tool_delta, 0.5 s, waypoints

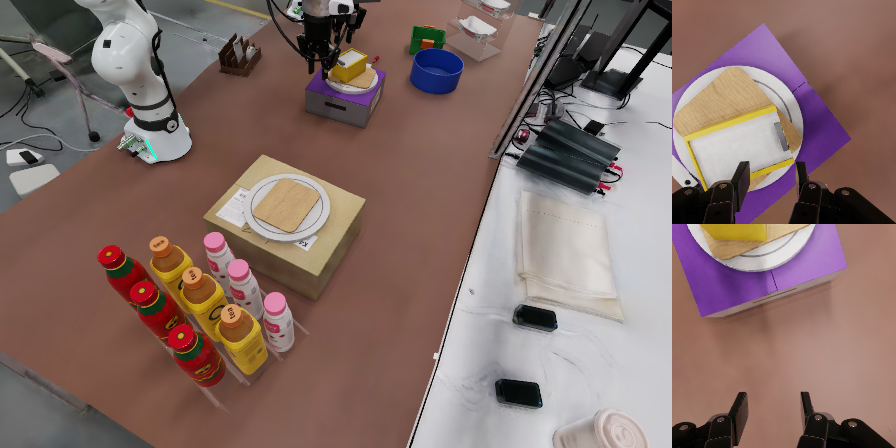R -18 603 1000, 3 100 3, 80 0 -60, 48. L 58 599 1198, -7 99 -14, -85 -13 -51, 39. Camera 841, 5 80 59, 100 -6 0

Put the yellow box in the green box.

R471514495498496556500 L523521513517492460491
